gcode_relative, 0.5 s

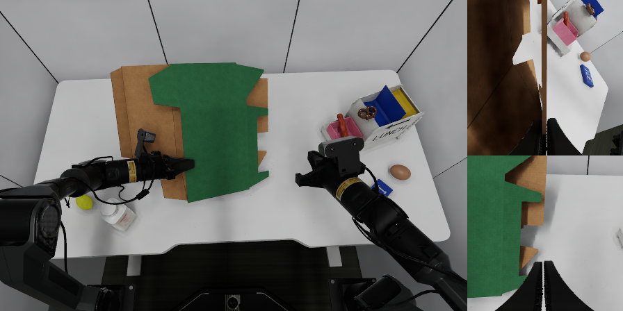R 284 -180 262, 77 26 -59, 23 -96 -13, 0. L 320 106 152, 27 -89 -36, -55 -45 70, 3. Camera 1 -1 880, 42 -1 -91, -1 -100 0

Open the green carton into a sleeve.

T1 G91 G1 X18.8 Y49.6 Z26.9 A2.7 B-0.6 C4.3 S0.0
T2 G91 G1 X1.6 Y5.9 Z3.6 A2.7 B-9.6 C-2.1 S0.0
